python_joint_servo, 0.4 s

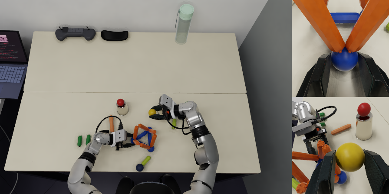R joints -73 -35 38 37 39 30 69, 367 -29 146, 11 90 -43, 95 -21 -21, 33. L joints -38 51 -49 28 -37 -15 -62, 284 60 20, 4 -88 -48, -100 -4 -1, 34. Camera 39 2 1020, 42 -1 -91, -4 -100 -1
right.servo_j([-1.268, -0.606, 0.666, 0.647, 0.675, 0.530, 1.210])
right.gripper.move(0.033)
left.servo_j([-0.666, 0.892, -0.858, 0.489, -0.639, -0.256, -1.087])
left.gripper.move(0.034)

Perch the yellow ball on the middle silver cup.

right.servo_j([-1.253, -0.696, 0.670, 0.808, 0.567, 0.408, 1.082])
right.gripper.move(0.000)
left.gripper.move(0.000)
